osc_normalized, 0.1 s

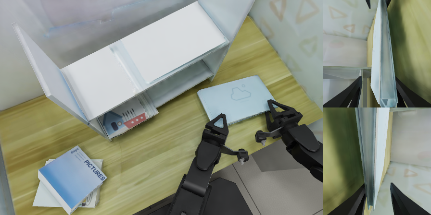R 367 -369 47, 94 -11 -33, 33 -3 94, 37. L 390 -196 53, 58 -78 -25, -32 7 -95, 49. Camera 310 53 704, 30 -14 -94, -43 -90 0

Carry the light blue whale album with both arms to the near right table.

[0.001, 0.001, -0.021, 0.005, 0.046, 0.002, 0.24, 0.001, -0.010, -0.026, 0.098, -0.009, -0.010, 0.01]
